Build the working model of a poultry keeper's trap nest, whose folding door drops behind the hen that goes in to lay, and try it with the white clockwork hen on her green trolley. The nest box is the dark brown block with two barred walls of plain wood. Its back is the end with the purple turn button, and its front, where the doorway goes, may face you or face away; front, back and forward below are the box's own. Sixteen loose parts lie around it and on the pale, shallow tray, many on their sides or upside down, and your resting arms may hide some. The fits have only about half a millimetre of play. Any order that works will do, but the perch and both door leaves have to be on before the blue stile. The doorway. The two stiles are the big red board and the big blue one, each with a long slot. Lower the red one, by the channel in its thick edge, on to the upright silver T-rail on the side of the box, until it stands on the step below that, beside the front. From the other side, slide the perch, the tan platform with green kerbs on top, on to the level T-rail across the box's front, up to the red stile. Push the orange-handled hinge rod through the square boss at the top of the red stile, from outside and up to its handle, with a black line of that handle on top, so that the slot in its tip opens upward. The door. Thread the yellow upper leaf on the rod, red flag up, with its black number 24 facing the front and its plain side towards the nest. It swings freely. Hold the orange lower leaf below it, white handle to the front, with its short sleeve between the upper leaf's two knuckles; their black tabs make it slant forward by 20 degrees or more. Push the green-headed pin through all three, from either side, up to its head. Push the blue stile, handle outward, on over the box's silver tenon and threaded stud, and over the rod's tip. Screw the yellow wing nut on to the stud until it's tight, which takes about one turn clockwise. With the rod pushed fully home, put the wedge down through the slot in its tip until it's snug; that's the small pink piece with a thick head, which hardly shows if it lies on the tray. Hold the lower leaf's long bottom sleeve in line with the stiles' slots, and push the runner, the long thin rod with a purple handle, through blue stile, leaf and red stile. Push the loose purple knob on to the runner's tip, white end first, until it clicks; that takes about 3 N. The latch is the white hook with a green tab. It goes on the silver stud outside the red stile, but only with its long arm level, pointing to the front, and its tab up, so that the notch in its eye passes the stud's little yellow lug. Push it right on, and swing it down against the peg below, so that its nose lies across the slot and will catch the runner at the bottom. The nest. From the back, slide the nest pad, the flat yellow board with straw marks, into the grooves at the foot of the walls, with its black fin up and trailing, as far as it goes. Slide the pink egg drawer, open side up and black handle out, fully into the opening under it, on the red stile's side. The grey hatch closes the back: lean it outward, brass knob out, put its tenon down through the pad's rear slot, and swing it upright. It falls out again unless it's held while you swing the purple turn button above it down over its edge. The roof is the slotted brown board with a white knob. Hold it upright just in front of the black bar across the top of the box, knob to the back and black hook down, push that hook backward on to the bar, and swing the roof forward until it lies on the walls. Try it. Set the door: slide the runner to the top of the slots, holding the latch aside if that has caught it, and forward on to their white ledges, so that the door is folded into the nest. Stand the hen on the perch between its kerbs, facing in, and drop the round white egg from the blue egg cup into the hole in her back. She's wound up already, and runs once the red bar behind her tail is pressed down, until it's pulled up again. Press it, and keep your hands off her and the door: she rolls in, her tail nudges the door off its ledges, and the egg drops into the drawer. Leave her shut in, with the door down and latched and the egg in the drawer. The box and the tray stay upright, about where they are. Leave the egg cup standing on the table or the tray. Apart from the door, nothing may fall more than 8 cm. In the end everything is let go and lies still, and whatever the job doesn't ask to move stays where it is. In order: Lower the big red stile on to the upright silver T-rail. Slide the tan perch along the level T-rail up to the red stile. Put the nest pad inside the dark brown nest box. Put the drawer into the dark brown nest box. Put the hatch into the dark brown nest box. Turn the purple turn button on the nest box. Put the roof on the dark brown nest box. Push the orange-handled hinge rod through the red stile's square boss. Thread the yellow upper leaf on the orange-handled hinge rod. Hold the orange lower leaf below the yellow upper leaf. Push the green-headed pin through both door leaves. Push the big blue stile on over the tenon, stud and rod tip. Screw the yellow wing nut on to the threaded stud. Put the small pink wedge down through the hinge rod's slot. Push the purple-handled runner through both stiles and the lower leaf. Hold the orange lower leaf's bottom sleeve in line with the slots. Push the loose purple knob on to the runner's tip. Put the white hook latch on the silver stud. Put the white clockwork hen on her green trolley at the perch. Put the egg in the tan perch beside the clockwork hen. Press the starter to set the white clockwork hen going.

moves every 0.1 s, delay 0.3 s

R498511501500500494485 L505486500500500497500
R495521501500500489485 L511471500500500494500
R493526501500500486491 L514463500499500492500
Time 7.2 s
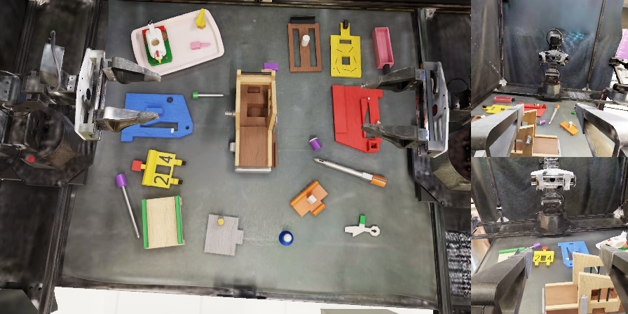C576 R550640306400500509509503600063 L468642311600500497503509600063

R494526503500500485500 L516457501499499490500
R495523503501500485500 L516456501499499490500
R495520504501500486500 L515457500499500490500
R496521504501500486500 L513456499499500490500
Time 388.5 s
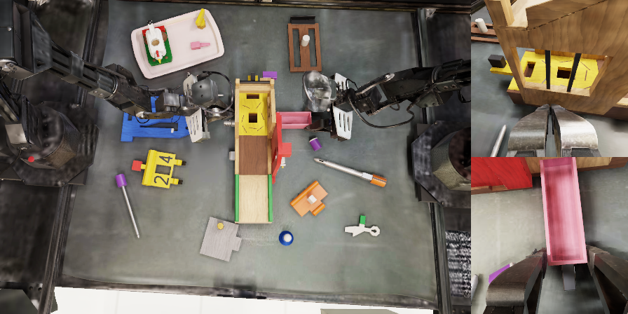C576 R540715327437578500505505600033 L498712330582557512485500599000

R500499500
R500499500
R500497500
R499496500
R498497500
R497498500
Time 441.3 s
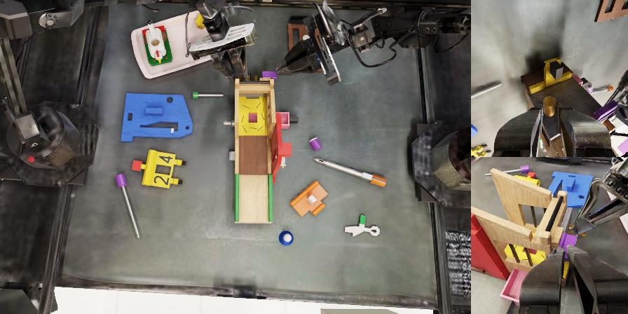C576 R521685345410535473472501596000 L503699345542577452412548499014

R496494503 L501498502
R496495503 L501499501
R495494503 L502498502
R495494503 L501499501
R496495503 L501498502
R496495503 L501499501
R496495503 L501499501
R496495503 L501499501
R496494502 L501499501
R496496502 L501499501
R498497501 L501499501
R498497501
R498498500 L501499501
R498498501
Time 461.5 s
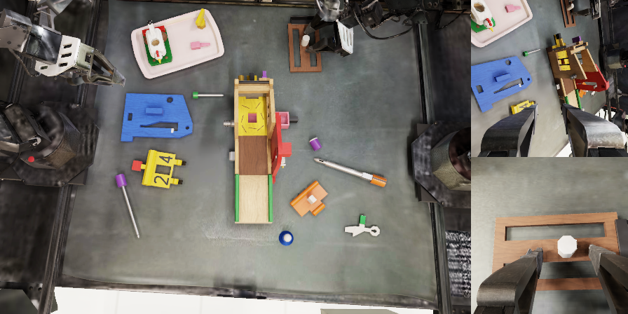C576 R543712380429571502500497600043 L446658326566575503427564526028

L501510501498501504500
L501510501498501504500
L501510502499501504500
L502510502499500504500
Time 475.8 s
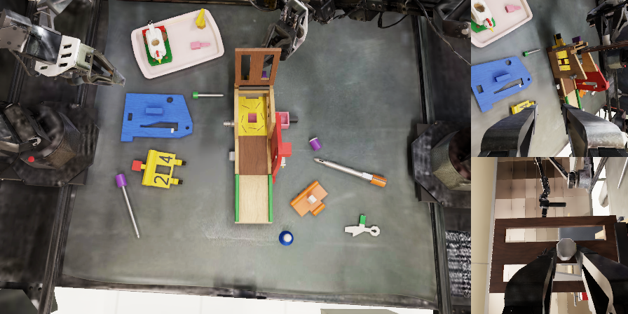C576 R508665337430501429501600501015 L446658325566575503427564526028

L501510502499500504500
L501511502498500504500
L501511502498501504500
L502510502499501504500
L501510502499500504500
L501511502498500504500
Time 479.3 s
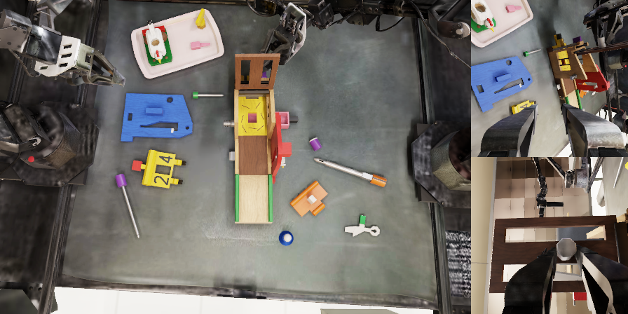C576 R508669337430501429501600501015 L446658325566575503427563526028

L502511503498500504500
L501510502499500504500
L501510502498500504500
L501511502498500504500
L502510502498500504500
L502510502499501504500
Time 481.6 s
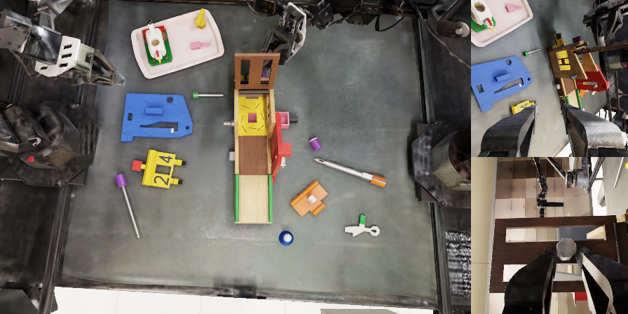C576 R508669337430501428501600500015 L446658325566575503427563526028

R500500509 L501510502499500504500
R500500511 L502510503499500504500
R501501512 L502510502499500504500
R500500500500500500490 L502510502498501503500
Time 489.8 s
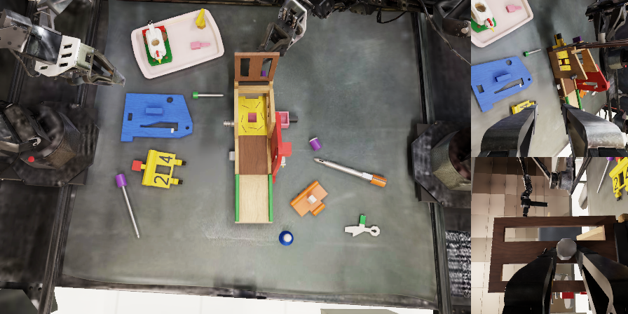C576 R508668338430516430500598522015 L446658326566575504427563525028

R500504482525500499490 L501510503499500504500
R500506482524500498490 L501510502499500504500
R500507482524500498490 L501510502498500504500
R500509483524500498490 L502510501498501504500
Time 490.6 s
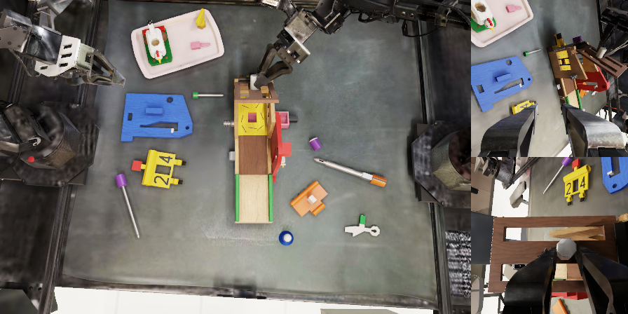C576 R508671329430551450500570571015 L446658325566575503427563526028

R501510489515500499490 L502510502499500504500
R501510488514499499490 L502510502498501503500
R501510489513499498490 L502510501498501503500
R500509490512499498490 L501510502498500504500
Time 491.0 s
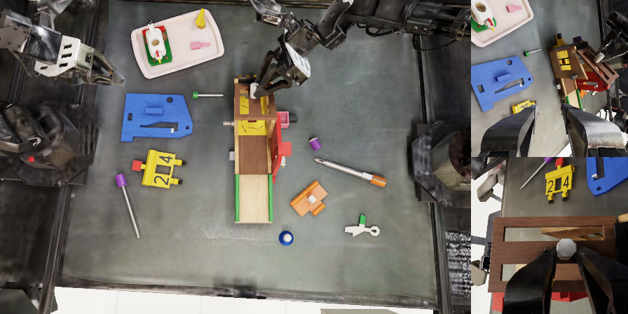C576 R508673326430560462500554584015 L446658326566575503427563525028

R500506492507500499490 L501511502498500504500
R501506493503500499490 L501511502498500504500
R501505494 L501510502498500504500
R501504495 L501511502499500504500
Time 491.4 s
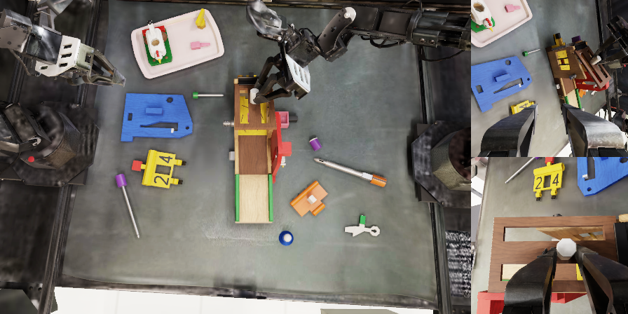C576 R508675325430565470500542591015 L446658326567575503427564526028

R502504494 L501511502499500504500
R502504494 L501510502499501504500
R502504494 L501511501498501504500
R501504494 L501511501498501504500
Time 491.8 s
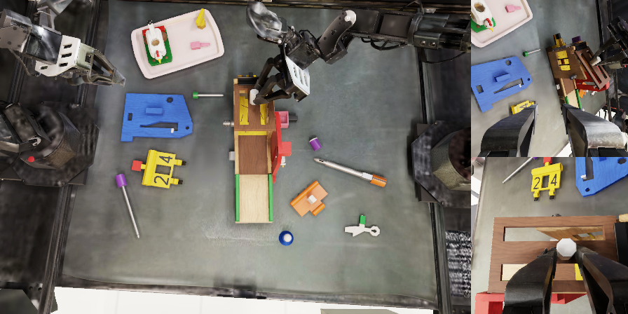C576 R508675325430565470500541591015 L446658326566575504427564526028

R501504494 L501510502499501504500
R502504495 L501511502498500504500
R501504495 L501510501498501504500
R501504495 L501510502499500504500
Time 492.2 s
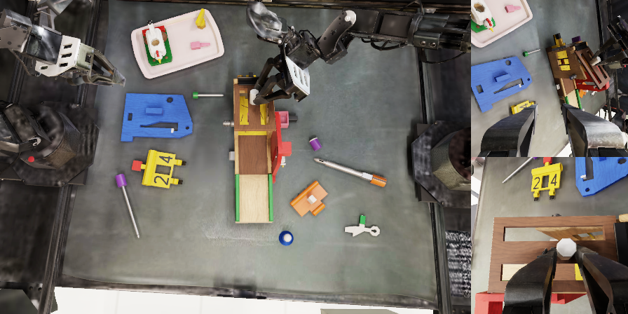C576 R508675324430565470500541591015 L446658326566575503427564526028

R501504495 L501511502499501504500
R501504494 L501510502498500504500
R502504495 L501510501498501504500
R501503495 L501510501498501504500
R501503495 L501510502499501504500
R501503495 L501510502499500504500
R501502495 L502510503499500504500
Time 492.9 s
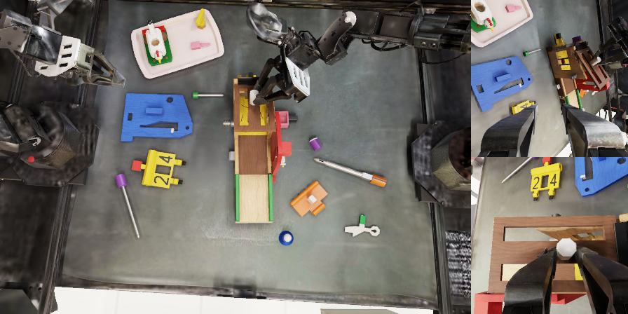C576 R508675324430565471500541591015 L446658325566575503427563526028

R502503496 L502510502499500504500
R501503496 L502510502498501503500
R502503495 L502509501498501503500
R502503496 L501509502498500504500
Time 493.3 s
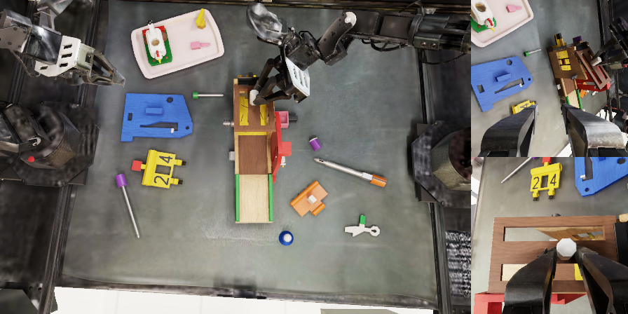C576 R508675324430565471500541591015 L446658326566575504427563525028

R501503495 L501510502499500504500
R502503495 L501511502498500504500
R501503496 L501510502498501504500
R501503496 L501510502499501504500
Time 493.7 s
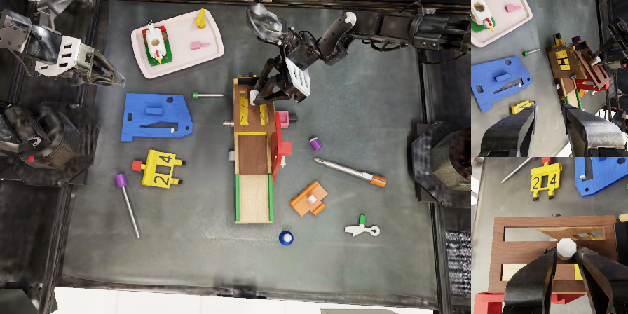C576 R508675324430565471500541591015 L446658326566575503427563525028

R501503496 L501511502499501504500
R501503496 L501510502499500504500
R501504494502499499490 L502510502498500504500
R501505494505499499490 L502510501498501504500
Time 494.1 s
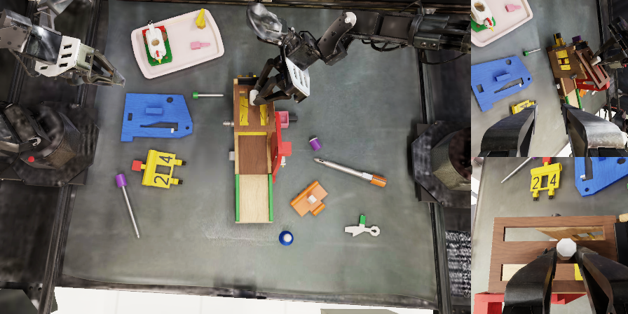C576 R508675324430565471500541591015 L446658325566575503427563526028

R501506494508499499490 L502510501498501503500
R501506494508499499490 L501510502499501504500
R501506494508499498490 L501510502499500504500
R502506494508499498490 L501510503499500504500
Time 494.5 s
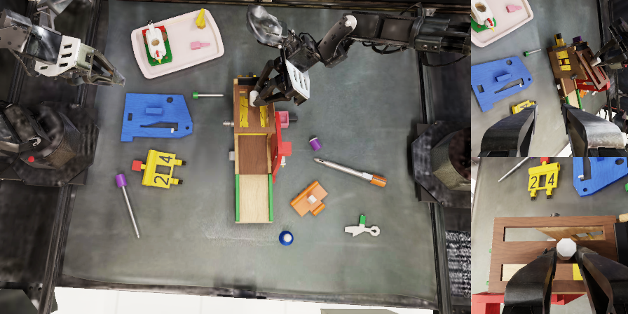C576 R508676324430567475500535594015 L446658325566575503427564526028

R502504495505499499490 L501510502498501504500
R501502496 L502510502498501504500
R501502497 L502510502499501504500
R501502497 L502510502499500504500
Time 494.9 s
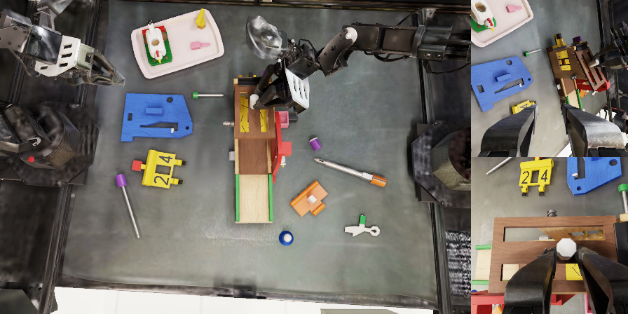C576 R508677323430569481499526597015 L446658325566575503427563526028

R501501497 L502510503498500504500
R501501497 L502510501498501504500
R501501497 L501510502499500504500
R501502496 L501510503499500504500
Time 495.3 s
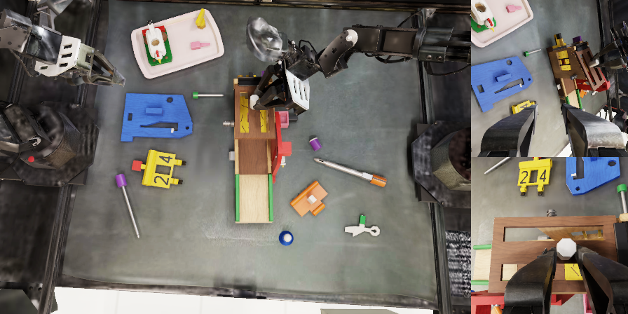C576 R508677323430569481500526597015 L446658326566575503427563526028

R501502496 L501510502499500503500
R501502497 L502509501498501503500
R501502497 L501509502498501504500
R501502497 L501510502498501504500
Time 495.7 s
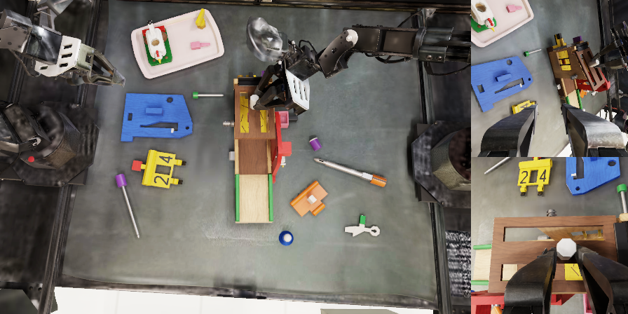C576 R508677323430569481500526597015 L446658326566575504427563526028

R501502497 L501510503499500504500
R500502496 L502510503499500504500
R500500500 L502510502499500504500
L502510502498501504500
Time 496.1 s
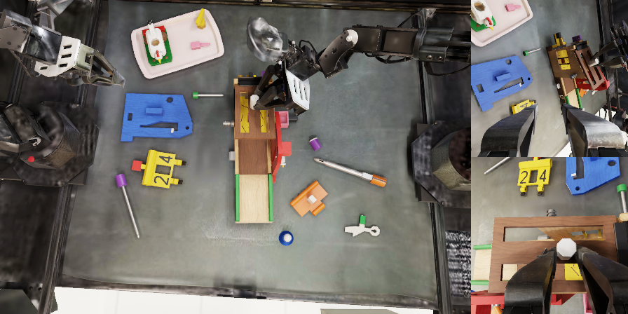C576 R508677323430569481500526597015 L446658325566575503427563526028

L502510501498501504500
L501510502499501504500
L501510502499500504500
L502509502499500503500
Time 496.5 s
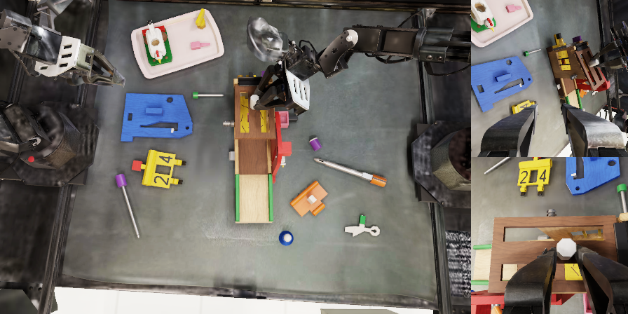C576 R508677323430569481500526597015 L446658325566575503427563526028

L502509502498500503500
L501510501498501504500
L501510502498501504500
L501510502499501504500
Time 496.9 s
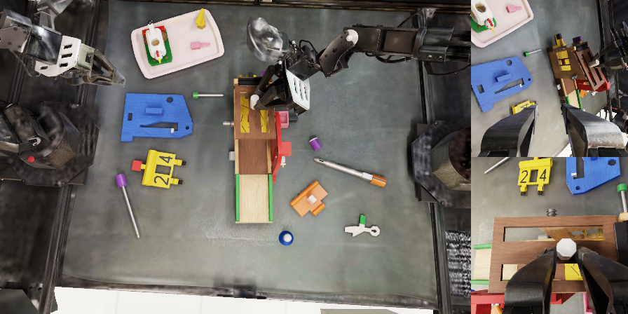C576 R508677323431569481499526597015 L446658326566575503427563525028

L501510503499500504500
L501509503499500504500
R499500500501501501519 L502510503498500504500
R499500500501501501519 L502510502498500503500
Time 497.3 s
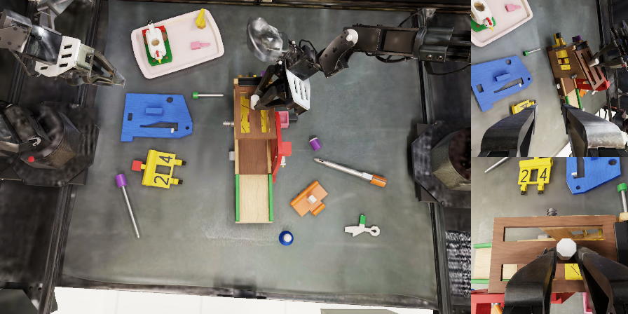C576 R508677323431569481499526597015 L446658325566575503427563526028

R499500500500500500515 L502510502498500504500
L501510502499500504500
L501510502499501504500
L502509502499501503500
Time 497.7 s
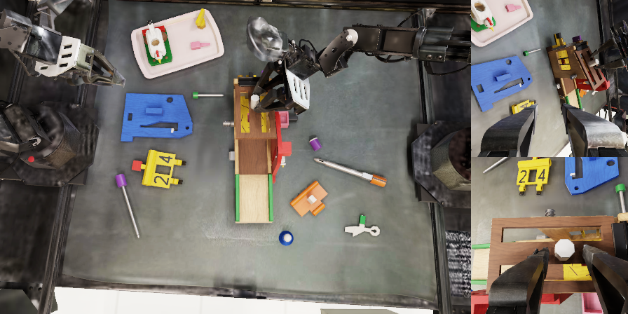C576 R508678323431570481499525597032 L446658325566575503427563526028

R499499499 L502510502498501503500
R507491501500501501500 L502510502498500504500
R514483502 L501510502499500504500
R518472500501502505500 L501510502499500504500
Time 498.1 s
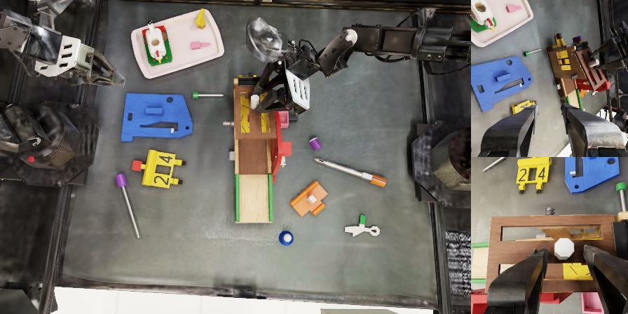C576 R508678323431570481499525597032 L446658325566575503427564526028

R519466499502504508500 L501510501499501504500
R517460493503506513500 L502510501498501504500
R515457489504508516500 L502509502498501503500
R513456488504510519500 L502509502498501503500
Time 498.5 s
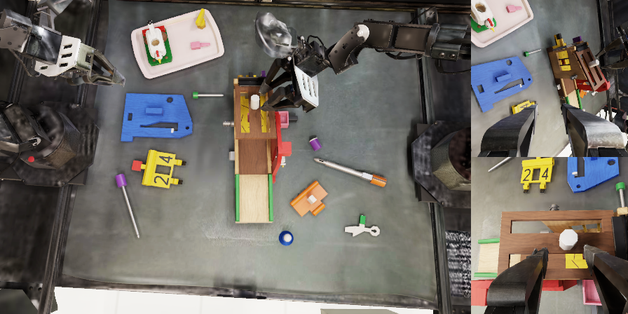C576 R513671323429568482499525597032 L446658326566575504427563526028

R512459486503511520500 L501510502498500504500
R506469492502513518514 L501510502499500504500
R501477498502515516514 L501511502498500504500
R501493505501518511508 L501511501498500504500
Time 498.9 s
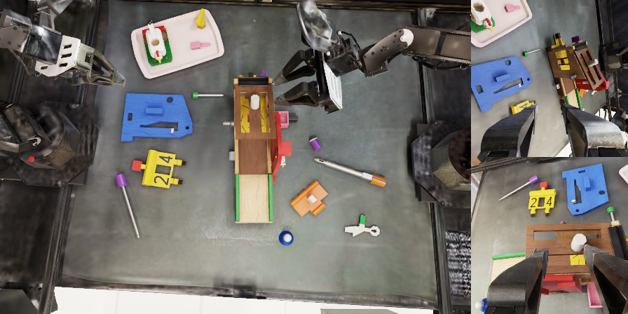C576 R517656320414551493504521598032 L446658325567575503427564526028

R505504511500520506500 L501511501498501504500
R513520513498521498500 L501510502499500504500
R519530512498521492500 L501511501499501504500
R524535507498517487500 L501511501498501504500
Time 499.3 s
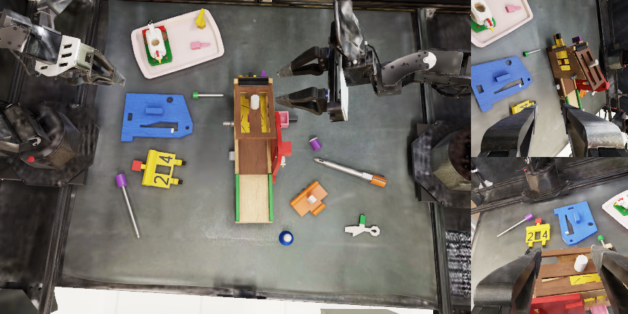C576 R517651320408537511519519596046 L446658326566575503427564525028

R527540501496514484500 L501510501498501504500
R522532499495511488500 L501510502498501504500
R522531496496508488500 L501510502499500504500
R525533493496506485500 L501510503499500504500
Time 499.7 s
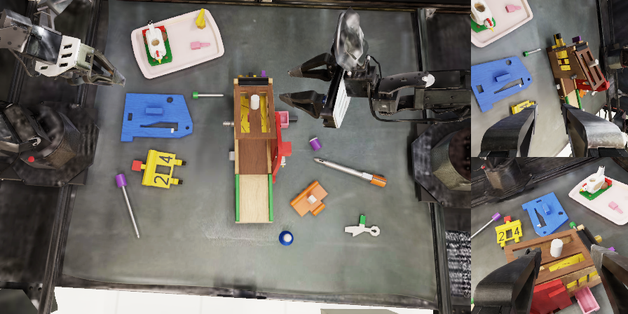C576 R523661324417547530541515590046 L446658325566575503427564526028

R523530493497504486500 L502510503499500504500
R525530491496504486500 L502510501498501504500
R528531488496503484500 L502510501498501504500
R525528488496502486500 L501510502499501504500
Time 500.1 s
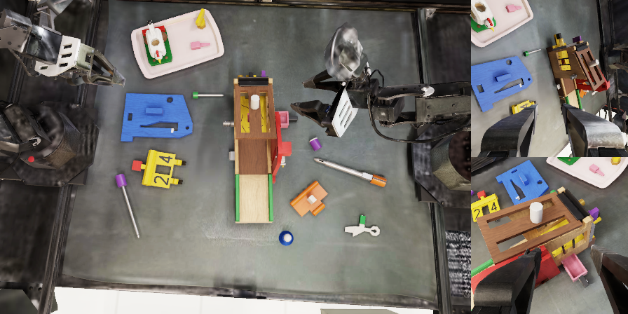C576 R531670323428561535551511586046 L446658326566575503427563526028

R526528485495501485500 L502509502499501503500
R530529484495501484500 L501510502498501504500
R527526485496500486500 L501510502498500504500
R528525483495499485500 L501510502498500504500
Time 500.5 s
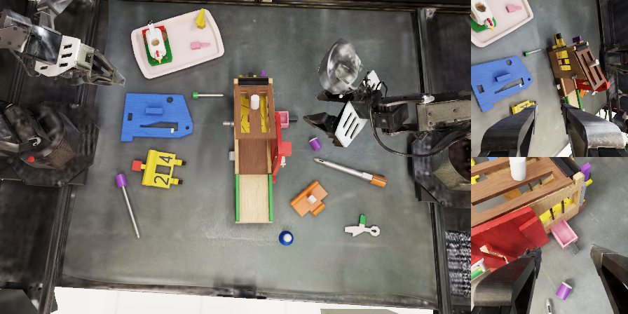C576 R539679320441573534555505584046 L446658326566575503427563526028

R530525481494498484500 L501510502499500504500
R527521483495498486500 L501510502499500504500
R528521481495498486500 L502510502499500504500
R531521479494497484500 L502510502498501503500
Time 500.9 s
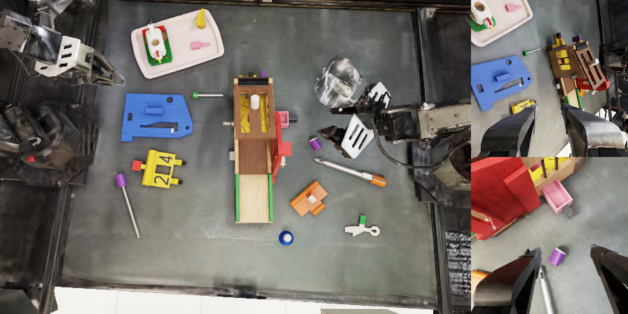C576 R548687314455584529554500584046 L446658325566575503427563526028

R528519480494497486500 L502510501498501503500
R530518480494496486500 L501509502499500503500
R533518478493496485500 L501510502499500504500
R529515480494496487500 L501510502499500504500
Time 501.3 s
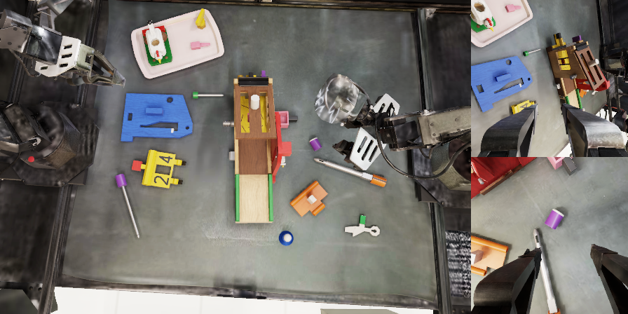C576 R557693308468592523552497586046 L446658325567575503427564526028

R530513479493495486500 L501511501498501504500
R533514477492494485500 L501510502498501504500
R528511480493495487500 L501510501498501504500
R526510481494496489500 L501510503499500504500
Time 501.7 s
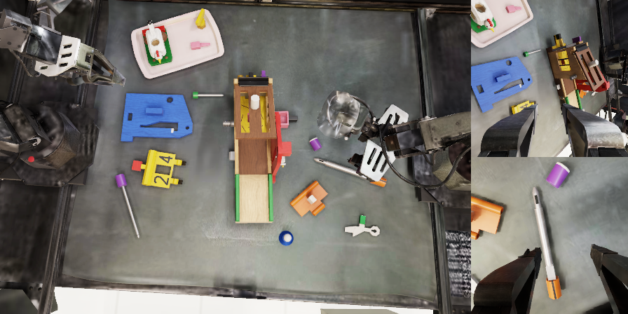C576 R566697302482597515547495588046 L446658326566575504427563526028

R525509483494496490500 L501511502499500504500
R523509484494496490500 L501511502498500504500
R521508487495497491500 L502510501498501504500
R515506491497497494500 L501510501498501504500
